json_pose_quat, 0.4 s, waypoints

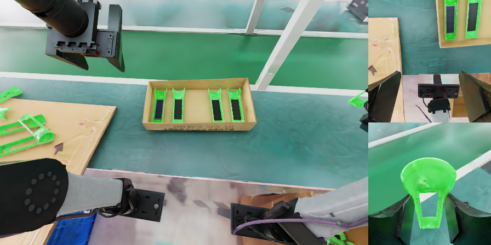R 448 -577 165, 85 -53 -1, -53 -85 -5, 42. L 277 258 312, 44 1 -90, 3 -100 0, 87. Camera 23 28 549, 46 8 -88, 13 -99 -2
{"right": {"position": [0.448, -0.577, 0.165], "rotation": [0.178, 0.678, -0.211, 0.681], "gripper": 0.042}, "left": {"position": [0.277, 0.258, 0.312], "rotation": [0.004, -0.974, -0.012, -0.228], "gripper": 0.087}}

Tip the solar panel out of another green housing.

{"right": {"position": [0.430, -0.518, 0.180], "rotation": [0.162, 0.731, -0.207, 0.630], "gripper": 0.000}}
